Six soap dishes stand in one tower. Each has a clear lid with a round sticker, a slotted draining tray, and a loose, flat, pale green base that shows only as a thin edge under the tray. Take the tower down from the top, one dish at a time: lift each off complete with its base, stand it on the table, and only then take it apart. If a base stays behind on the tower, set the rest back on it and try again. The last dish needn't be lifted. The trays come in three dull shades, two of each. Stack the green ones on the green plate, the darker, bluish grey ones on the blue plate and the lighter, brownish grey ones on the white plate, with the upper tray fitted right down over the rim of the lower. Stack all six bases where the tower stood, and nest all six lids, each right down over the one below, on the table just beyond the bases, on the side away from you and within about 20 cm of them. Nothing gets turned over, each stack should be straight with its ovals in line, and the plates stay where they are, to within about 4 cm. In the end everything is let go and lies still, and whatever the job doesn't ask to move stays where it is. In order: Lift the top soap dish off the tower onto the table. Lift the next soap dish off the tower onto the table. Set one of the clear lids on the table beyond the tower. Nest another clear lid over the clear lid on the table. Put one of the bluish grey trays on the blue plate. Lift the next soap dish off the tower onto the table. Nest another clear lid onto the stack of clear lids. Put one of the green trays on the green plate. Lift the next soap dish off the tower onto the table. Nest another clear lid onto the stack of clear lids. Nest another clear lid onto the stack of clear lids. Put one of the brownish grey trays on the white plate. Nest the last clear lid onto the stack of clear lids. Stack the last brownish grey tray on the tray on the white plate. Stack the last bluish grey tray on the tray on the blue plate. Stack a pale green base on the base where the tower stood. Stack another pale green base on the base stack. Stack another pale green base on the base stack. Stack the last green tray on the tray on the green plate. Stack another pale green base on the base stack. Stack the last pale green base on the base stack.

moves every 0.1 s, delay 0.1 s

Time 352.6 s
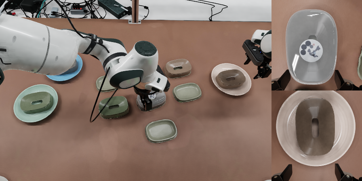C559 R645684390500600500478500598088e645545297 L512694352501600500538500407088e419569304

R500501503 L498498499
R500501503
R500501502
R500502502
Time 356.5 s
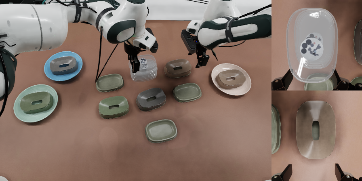C559 R578688407496600498473500596088e624561315 L500680393497600501526501404080e415582314

R503501504502502495500 L507511501
R504501504502502495500 L508508502500500497490
R504501503502502495500 L508506502500500497490
R503501503501501496500 L508505503500500497490
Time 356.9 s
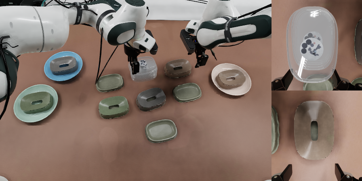C559 R578688408497600499474500596088e624562315 L499682392497600500527501404080e416583315

R502501502 L508505503500500497490
R502501502 L508505503500500497490
R502501502 L507505502
L506507502
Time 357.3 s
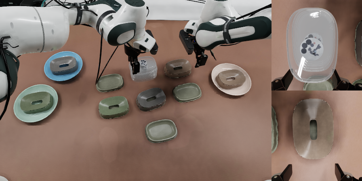C559 R578688409500600499474500597088e623562316 L500683393498600500527501404080e416583315

L505508502
L504508502
L503508501
L502508500
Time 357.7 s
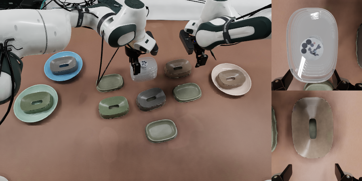C559 R579688409500600500474500597088e623563316 L501686393499600500527500404080e416585315

L501505499
L500502499
L500502499
L500502499
L500502499
L500502499
L500502499
L500502499
L500502499
L500502499500501500514
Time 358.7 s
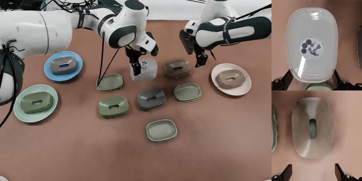C559 R579688409500600500474500597088e623563316 L502687393500600500527500404080e417586315

L500502499500501500509
L500502499500500500509
hold
L492494497
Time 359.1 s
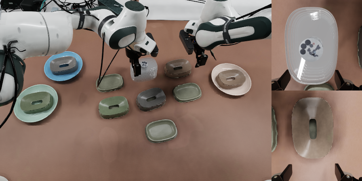C559 R579688409500600500474500597088e623563316 L502688393500600500526500403088e417586315

L484486495
L481474490
L478462485
L483461472
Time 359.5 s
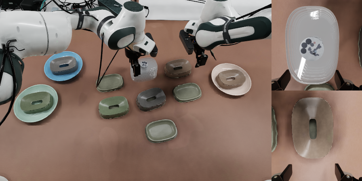C559 R579688409500600500474500597088e623563316 L501687393501600500526500404088e416584315

L489465460500498501500
L495476449499497501500
L497486443499495501500
L498494442499494502500
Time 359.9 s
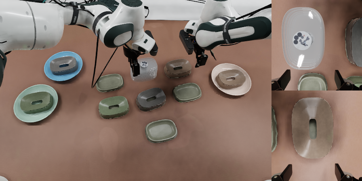C559 R579688409500600500474500597088e623563316 L501679386501600500526500404088e413574312

L498498444500494502500
L498501446500494502500
L499503447501494501500
L498506450501494501500
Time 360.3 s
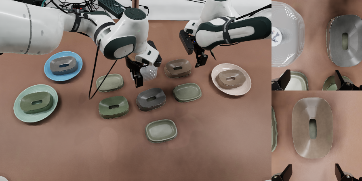C559 R579688409500600500474500597088e623563316 L504681371501600499530499405088e413568307

L497507454501494501500
L495504464501495501500
L494502470501496501500
L494500475501496501500
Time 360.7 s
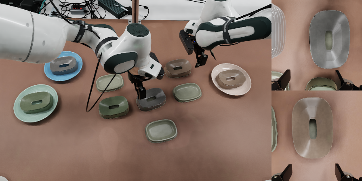C559 R579688409500600500474500597088e623563316 L506686360501600499534499406088e414565304

L494499478501496502500
L494498480502497502500
L494495484502497501500
L494494486502497501500
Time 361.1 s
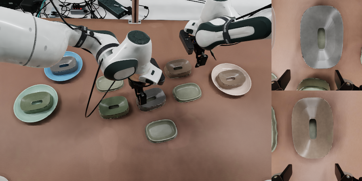C559 R579688409500600500474500597088e623563316 L506689355501600498535498406088e415565303

L493494487502497501500
L493494487502498502500
L493495486502498502500
L494495486502498502500
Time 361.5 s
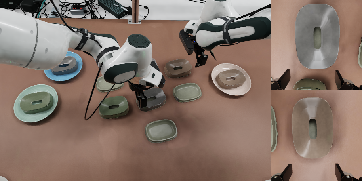C559 R579688409500600500474500597088e623563316 L507690352501600498536498407088e415565303

L494493489503498501500
L493492492503498501500
L492491495503498501500
L491490496503498502500
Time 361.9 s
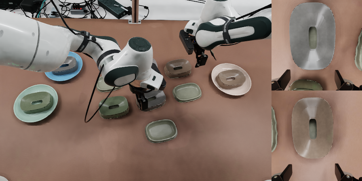C559 R579688409500600500474500597088e623563316 L508691350502600498537497407088e415564302

L491490496503498502500
L491490496503498502500
L491491497502499502500
L493493498
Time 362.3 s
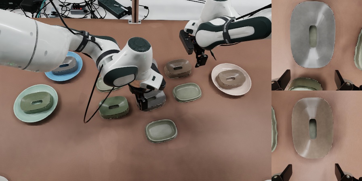C559 R579688409500600500474500597088e623563316 L507690349501600499538498408088e415563302

L496496499
L498500500
L499503501
L501504501
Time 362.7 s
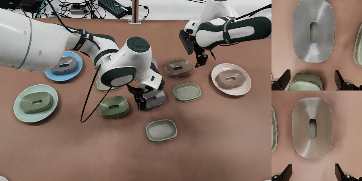C559 R579688409500600500474500597088e623563316 L505688349500600500538500408088e414561300

L501503501
L502503502
L502503502
L502502502
L502502501
L502502501
L503502501
L503501501
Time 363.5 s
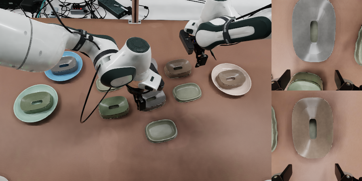C559 R579688409500600500474500597088e623563316 L504689349500600500538500408088e414561301

L504500501
L503499501
L502499500
hold
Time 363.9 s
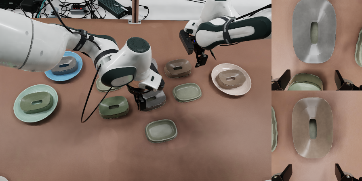C559 R579688409500600500474500597088e623563316 L505689349500600500539500408088e414562301

hold
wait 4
R499509501 L500509501
R497518502 L501518501
R497518502 L502517501
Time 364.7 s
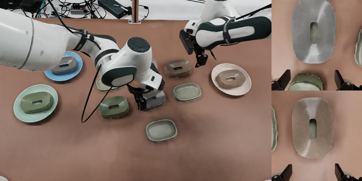C559 R579688409500600499474501597088e623563316 L505689349499600500538500408088e414562301

R496523504501499500500 L504520502
R495526506 L506520504
R494523508 L507515505
R492522507 L509513505
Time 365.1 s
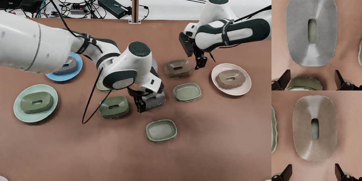C559 R579692407500600498474502597088e623564317 L505695349498600498538499407088e415565303

R491520506 L510511506
R491516506 L509508505503500498500
R493513507 L508505504503500499500
R495511508 L507503503
